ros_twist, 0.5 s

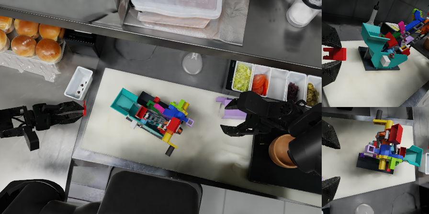R 365 -170 282, 5 52 -85, 100 -8 1, 55. L 299 333 149, 45 -74 -49, -63 12 -76, 25. Camera 153 -9 1110, 23 6 -97, 23 -97 0

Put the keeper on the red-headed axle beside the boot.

right_twist: {linear: {x: 0.000, y: 0.000, z: 0.000}, angular: {x: 0.00, y: 0.00, z: 0.00}}
right_gripper: {position: 0.056}
left_twist: {linear: {x: -0.057, y: -0.131, z: -0.036}, angular: {x: -0.42, y: 0.12, z: 0.36}}
left_gripper: {position: 0.012}
